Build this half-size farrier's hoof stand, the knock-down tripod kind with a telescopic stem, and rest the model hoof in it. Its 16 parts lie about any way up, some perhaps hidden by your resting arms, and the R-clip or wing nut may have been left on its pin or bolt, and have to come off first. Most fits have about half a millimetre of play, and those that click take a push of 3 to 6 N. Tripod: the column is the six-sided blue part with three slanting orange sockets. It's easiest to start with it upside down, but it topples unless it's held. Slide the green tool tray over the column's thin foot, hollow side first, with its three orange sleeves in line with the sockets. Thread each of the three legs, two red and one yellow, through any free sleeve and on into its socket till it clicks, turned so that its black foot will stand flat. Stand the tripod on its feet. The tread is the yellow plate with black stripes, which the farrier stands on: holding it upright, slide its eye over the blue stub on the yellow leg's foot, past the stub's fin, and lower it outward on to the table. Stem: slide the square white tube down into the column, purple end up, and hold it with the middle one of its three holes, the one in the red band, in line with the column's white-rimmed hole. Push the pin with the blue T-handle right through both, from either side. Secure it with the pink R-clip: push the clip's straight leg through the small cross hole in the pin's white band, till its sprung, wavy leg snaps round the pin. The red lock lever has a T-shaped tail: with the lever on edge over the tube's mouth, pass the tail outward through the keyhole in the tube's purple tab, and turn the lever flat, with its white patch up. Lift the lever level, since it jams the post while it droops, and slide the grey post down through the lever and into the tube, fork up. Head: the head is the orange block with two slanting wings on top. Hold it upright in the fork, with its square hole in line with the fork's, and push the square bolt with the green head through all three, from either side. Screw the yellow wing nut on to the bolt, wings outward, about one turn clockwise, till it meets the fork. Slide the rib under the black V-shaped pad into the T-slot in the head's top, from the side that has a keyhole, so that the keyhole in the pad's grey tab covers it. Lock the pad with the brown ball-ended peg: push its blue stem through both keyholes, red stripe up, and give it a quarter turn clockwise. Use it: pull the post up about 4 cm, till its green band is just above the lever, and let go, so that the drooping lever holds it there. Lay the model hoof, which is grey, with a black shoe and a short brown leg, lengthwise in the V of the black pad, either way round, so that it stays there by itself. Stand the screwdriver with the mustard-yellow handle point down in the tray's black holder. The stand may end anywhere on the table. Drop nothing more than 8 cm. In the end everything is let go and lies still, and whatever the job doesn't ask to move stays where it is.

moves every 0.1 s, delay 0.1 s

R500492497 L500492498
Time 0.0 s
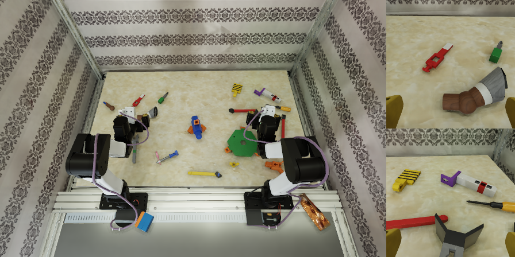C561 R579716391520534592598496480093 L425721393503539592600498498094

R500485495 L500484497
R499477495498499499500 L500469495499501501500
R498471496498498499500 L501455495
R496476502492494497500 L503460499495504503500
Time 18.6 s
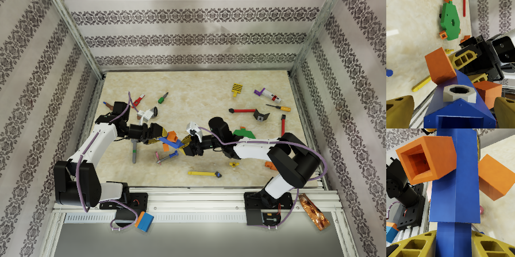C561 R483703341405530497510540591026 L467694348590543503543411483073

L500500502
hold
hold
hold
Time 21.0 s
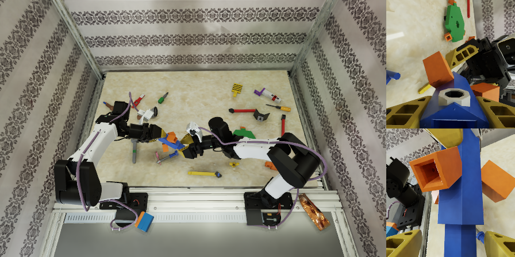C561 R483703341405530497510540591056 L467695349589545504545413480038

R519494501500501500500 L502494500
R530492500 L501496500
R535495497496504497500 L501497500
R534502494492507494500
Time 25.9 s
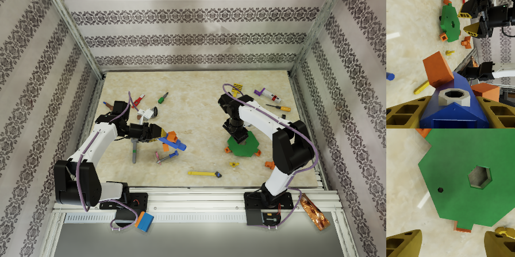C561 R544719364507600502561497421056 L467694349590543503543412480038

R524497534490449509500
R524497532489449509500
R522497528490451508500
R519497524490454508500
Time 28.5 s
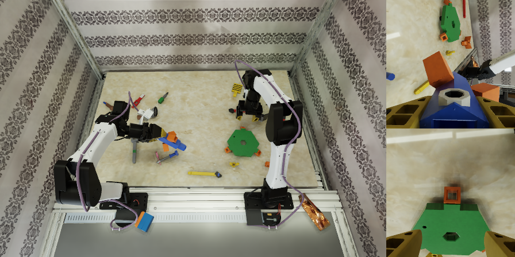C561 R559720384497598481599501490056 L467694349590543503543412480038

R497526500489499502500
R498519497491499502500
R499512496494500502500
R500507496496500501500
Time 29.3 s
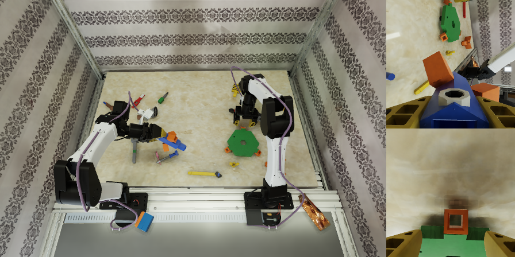C561 R557732383496595469600501490056 L467694349590543503543412480038

R499512496
R499513496
R499510498
R499507499
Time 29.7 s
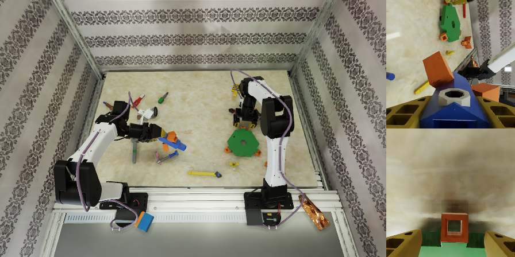C561 R557735381496595468600501490056 L467694349590543503543412480038

R499505500
R500504499
R500504499
R500504498
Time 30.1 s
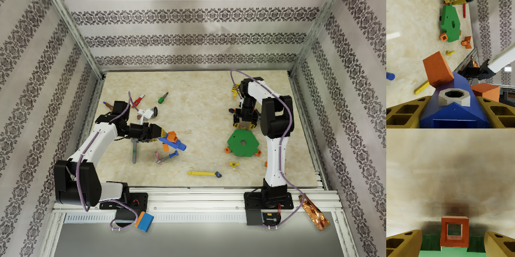C561 R557735382495595468600502490056 L467694349590543503543412480038

R500503498
R500503498
hold
hold
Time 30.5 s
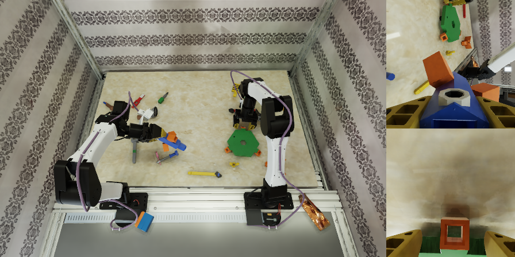C561 R557736381495595468600502490056 L467694349590543503543412480038

hold
hold
R500500500500500500460
R500500500500500500460
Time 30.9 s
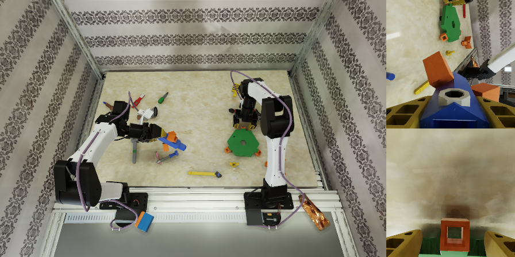C561 R557736381495595468599502490047 L467694349590543503543412480038

R500500500500500500463
R500500500500500500478
R500500500500500500478
R500500500500500500478
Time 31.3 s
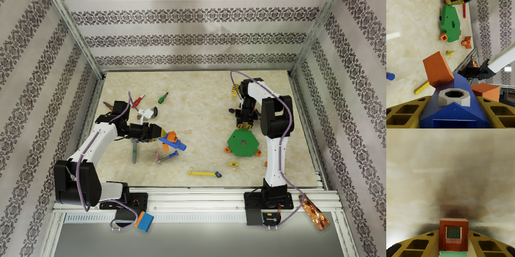C561 R557736381495595468599502490023 L467694349590543503543412480038

R500492500
R500484500
R500477500
R500469500
R501470499
R501474495
R501479493
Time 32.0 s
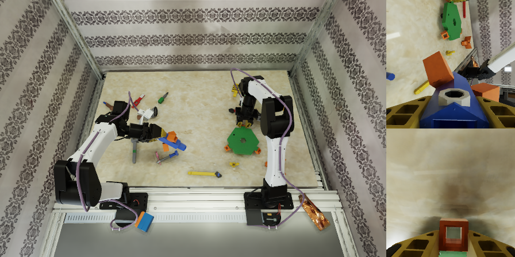C561 R557734383495595469599502490023 L467694349590543503543412480038

R501480493
R501480494
R501480495
R501481496
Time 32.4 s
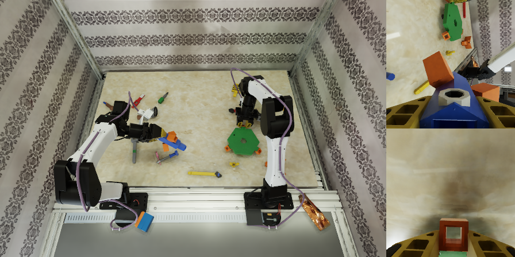C561 R557733382495595468599502490023 L467694349590543503543412480038

R500484497
R500487497
R500491499
R500495501
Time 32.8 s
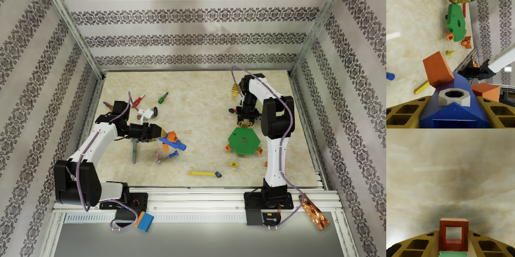C561 R557729381495594467599501490023 L467694349590543503543412480038

hold
R500502501
R500502501
R500502501
R500502501
R500502501
R500502501
R500502501
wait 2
R500498502502497501490 L501499506
R500494503504495501490 L502499512501499500490
R500483505510487503490 L507497530503498500490
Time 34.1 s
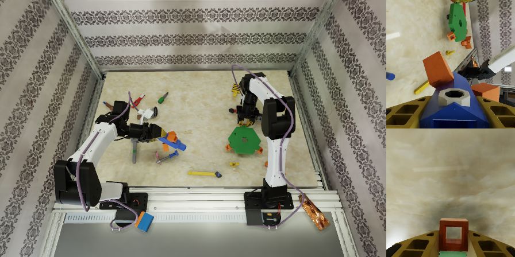C561 R557728381495594467600502491023 L467694349590543503543412480038

R501472508516480505490 L512497547505497500490
R502461510522473506490 L518496566508496500490
R503457513526468507490 L522495577510494499490
R503458515527464506490 L526493582512493498490
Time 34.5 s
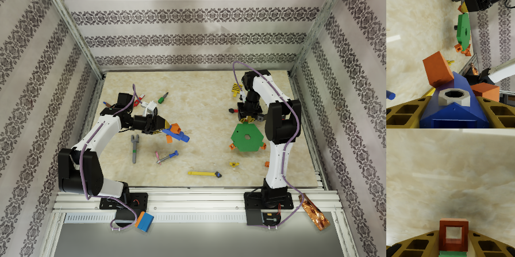C561 R557718382493598481599508508023 L471693360590543505543412480038

R503460517528463506490 L529491584513492497490
R502461518528462505490 L532489583514491495490
R502461520529462506490 L533488582514491493490
R501459522530462507490 L536487579514491491490
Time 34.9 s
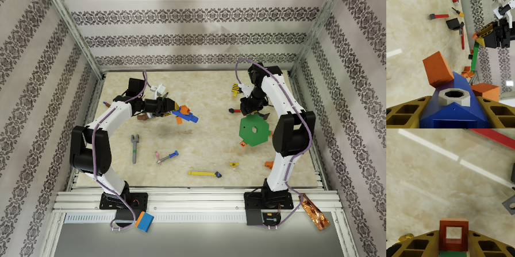C561 R558703383489599503590508543023 L481691382591540512542412477038

R499458523530461508490 L537485577514491490490
R497456523531461509490 L540483572515491488490
R495454525532460509490 L541481568515491486490
R494448527535460510490 L542480563515491484490
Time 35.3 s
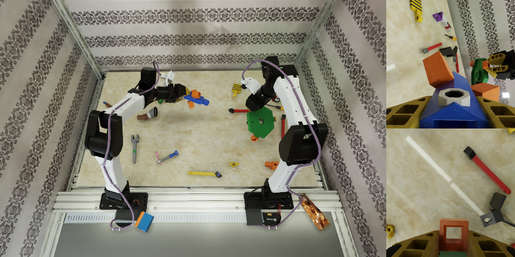C561 R559691384477596519570503572023 L493690401593532519536410474038

R493441529537460510490 L542480559515492483490
R492438528538460510490 L541479552515492481490
R491436526538459510490 L540478547515493480490
R491441521535460510490 L539477538514494478490
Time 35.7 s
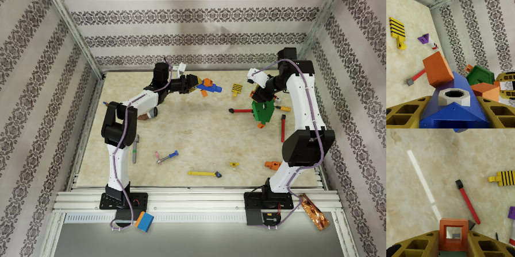C561 R560676389459585534542484589023 L507689415596518524524408470038

R490449518531460510490 L538477533514494476490
R491467516524466509490 L535478524513495474490
R491479514519471508490 L533478517513496473490
R492490509513479506490 L529480508512498472490
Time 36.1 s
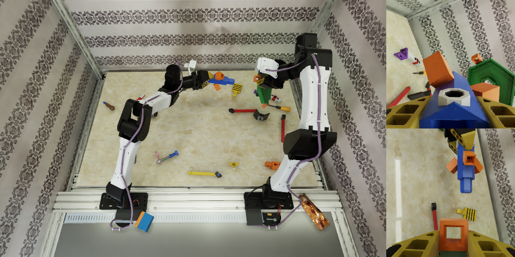C561 R560659393441570540514459590023 L521689422597499523507406467038

R492493508509486505490 L525480502512499470490
R494497508506491504490 L520482493511500469490
R496500511505494504490 L516484486510501468490
R497502513504496504490 L513485480509503469490
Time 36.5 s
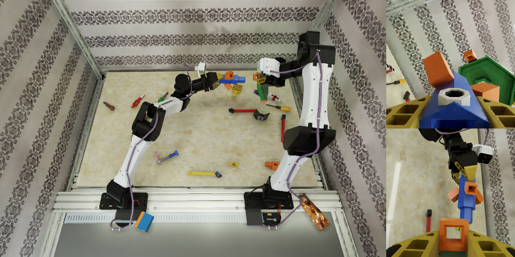C561 R559656392435567537503454589023 L533689420596478516485408464038

R498503514504497504490 L511484477508503470490
R499503514503498504490 L509480481507501474490
R499503512503498503490 L508478487505499478490
R500501511503499502490 L501479496504496482490
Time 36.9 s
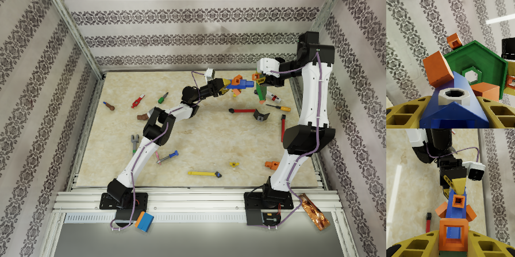C561 R559657393433565535503454589023 L541688412592460506465414464038

R500498508504499501490 L494485503502494486490
R500497506504500500490 L489494508501493488490
R501497503503500499490 L488499511500492490490
R501498502 L488500511500492490490
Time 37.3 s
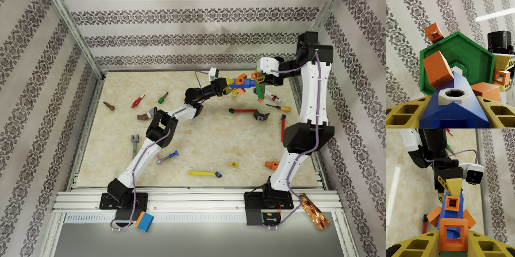C561 R558657395431563536503453588023 L544684410589455502459417463038

L488500510500492491490
L490500509500493492490
L492497506501494493490
L494494504501495495490
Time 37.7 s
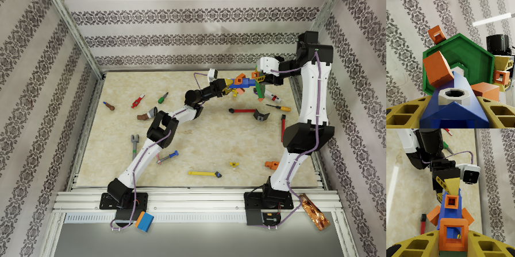C561 R559657395431563537502452588023 L543685411587451506457418462038

L495492502501497496490
L497493501
L499496500
R500502499 L501498500
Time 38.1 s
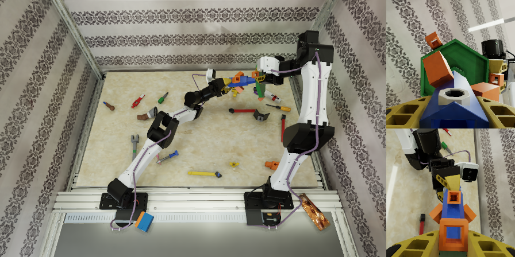C561 R559656395432563537502451587023 L541684412585447508454421460038

R500502499
R500502499
R500502499
R500502500
R499502501
R497502502
R495502503
R495503504
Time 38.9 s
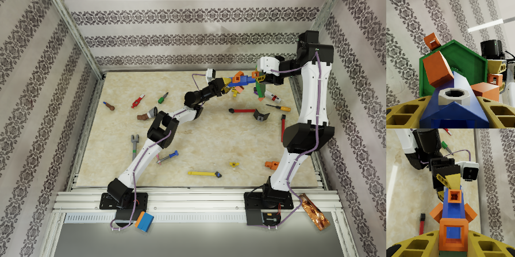C561 R559656395432563537502451587023 L541684412584447508454421459038

R494503504
R495503503
R496503503
R497503502
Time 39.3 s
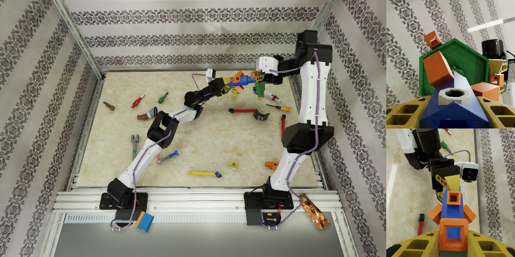C561 R558656396432563537502450587023 L541684412584447508454421460038

R498503502
R497503501
R498503501
R499503501
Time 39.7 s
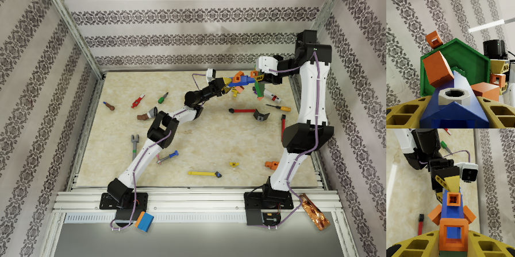C561 R557657396432563537502451587023 L542684412585447509455420460038

hold
hold
hold
hold
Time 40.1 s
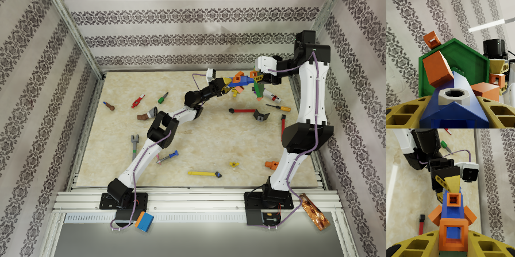C561 R557657396432563537503452587023 L542684412585448508455420460038

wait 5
R499500500
hold
R498500500
R496500501
R495500501500500501490
R495499501
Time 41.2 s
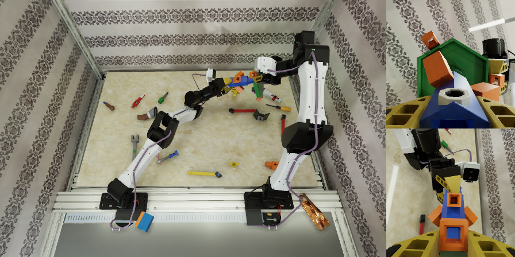C561 R557658397432564537503452588023 L542684412585448508455420460038

R496499501
R495498500
R495498500
R493497499
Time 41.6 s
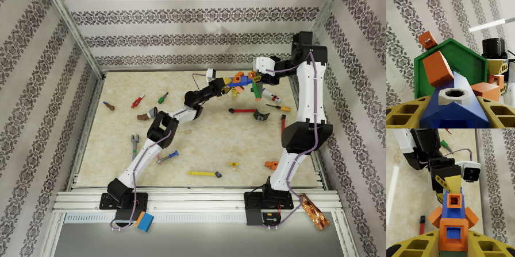C561 R556659398432564537503453588023 L542684412585448509455420460038

R492495498 L499498499
R492495497 L499498499
R493494496500499501490 L500499498
R493494495 L501498498
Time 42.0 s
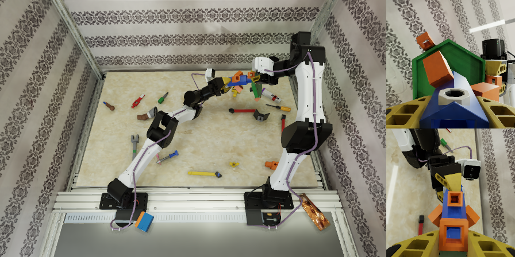C561 R556660399433564537503453588023 L541684413585448509455420460038

R493493495 L501498497
R493493495 L501499498
R493493495 L501499498
R494493495 L501499498
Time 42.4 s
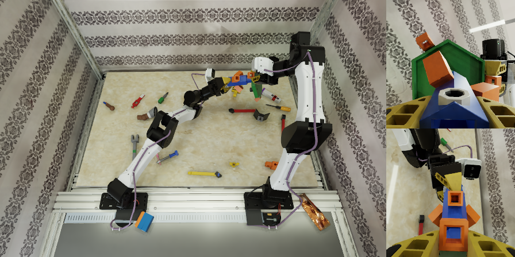C561 R556661399433564537503453588023 L541684413585448509455420460038

R494493495 L501498498
R494493495 L501499498
R495493495 L501499498
R495494495 L501499498
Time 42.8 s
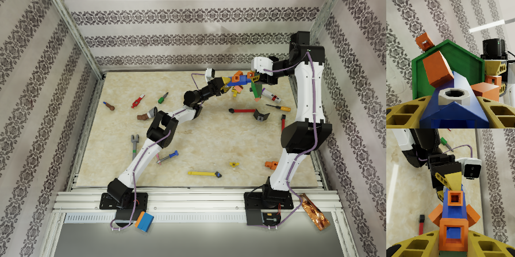C561 R555660399434565537504453588023 L541684413585448509455420460038

R496495496
R496496497
R497496497 L502501499
R497496497 L502501500
R497497498 L502501500
R497497498 L502501500
R497497499 L502501500
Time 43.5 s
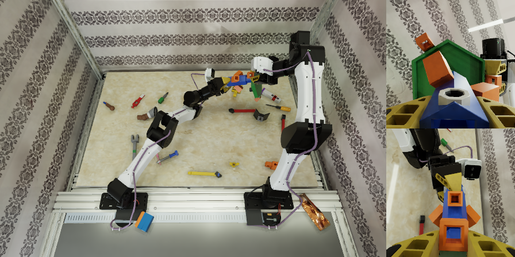C561 R555659398433565537503453588023 L540684413584447508454421459038

R498498499 L502501500
L502501500
L502501500
R500499500 L502501500
L502501500
R503498499 L502501500
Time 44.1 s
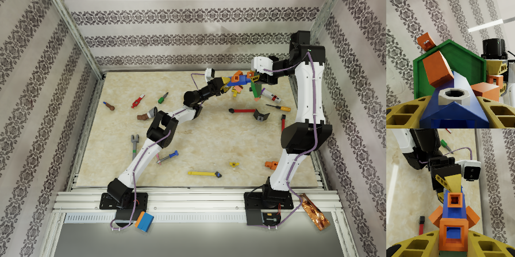C561 R555659398433564537503453588023 L540684413584447509454421459038

R506498499 L502501500
R507499499 L502501500
R512501501
R515503502 L499504503
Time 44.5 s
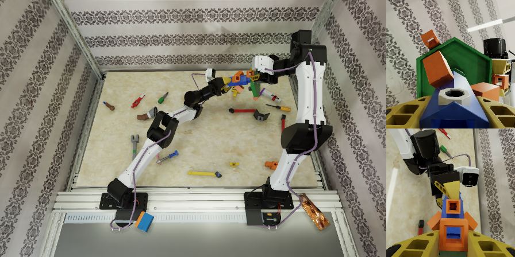C561 R554656396430562536503452588023 L541682412584446508454421459038

R517505504499503498490 L497508506
R517509506498503497490 L495512508498499502490
R517512508498503497490 L495514509498498502490
R517511509498503496490 L496514508498499502490
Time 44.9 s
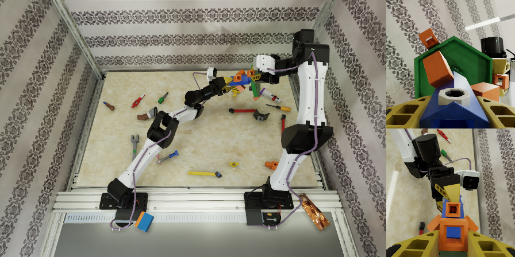C561 R554654395429561536502451587023 L542680410584446506453422459038

R517512509498504496490 L499514506498499502490
R517512509498504496490 L499513506498499502490
R517512509499504496490 L499513506498499502490
R516512508499504496490 L499513505
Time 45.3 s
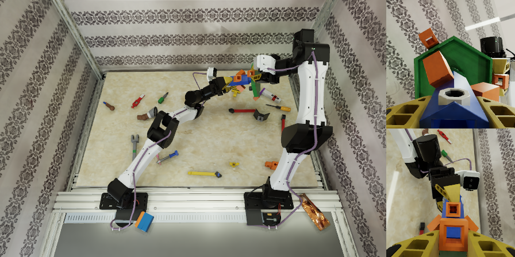C561 R554654395429561535502452587023 L542680410584446506453422459038

R514512508499503496490 L499512505
R512512507498503496490 L498511504
R509511506498502496490 L498511504
R506509504498502497490 L499507501
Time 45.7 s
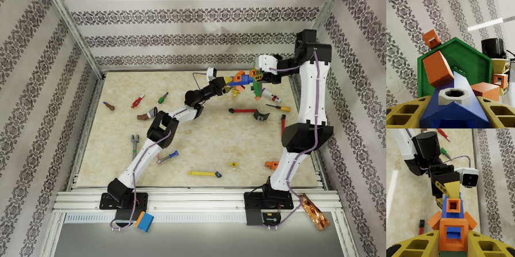C561 R556655396429561536503452587023 L542683412585448508455420461038

R504507503499502497490 L499499497
R504505502499502497490 L499489494504501497490
R504505502499502497490 L499483492505501496490
R503504501 L499483492505501496490
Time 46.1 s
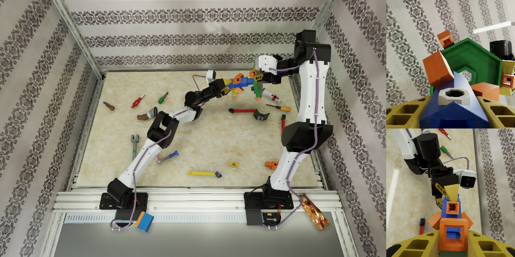C561 R557656396430562536503452588023 L542688413586451511457417463038

R502503501 L498483493505500496490
R501502501 L498483494505500496490
L498485495504500497490
L498486496504500498490
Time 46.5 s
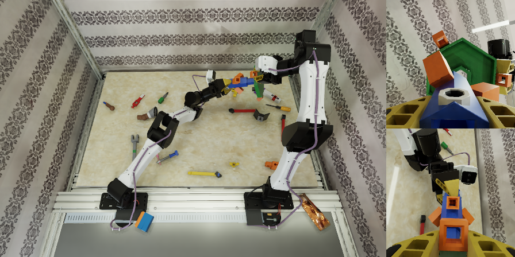C561 R557657396432563536503453588023 L542687413586450510456418462038

L498488498503500498490
L499489498
L500490498
L500493499
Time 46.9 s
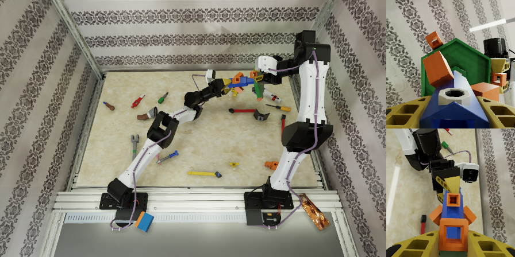C561 R557657396432564536503453588023 L541686412585448509455420460038

L500494500
L500494500
L500494500
L500495500
L500495500
L500495500
L500496500
L500496500
L500496500
L500496500
L500496500
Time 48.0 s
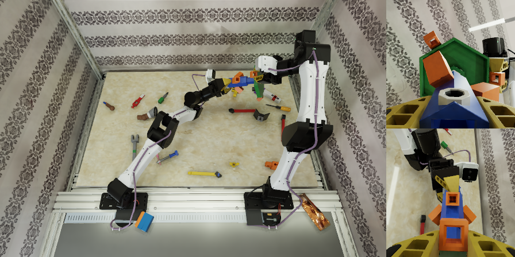C561 R557657397432564536503453588023 L541685412585448508455420460038

hold
hold
L500503501
L501504502
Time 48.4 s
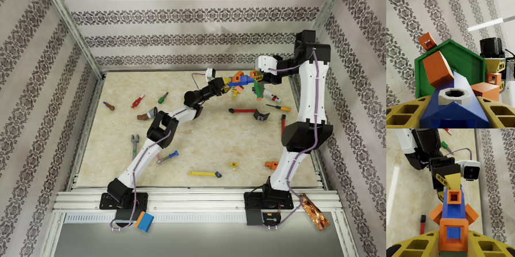C561 R557657397432564536503453588023 L541683412584447508454421459038

L501504501
L501504501
R499499499 L501504501
R497499499501499500490 L501504501
R496499499 L501504501
R496498499501498500490 L500504502
R495496498 L500504501
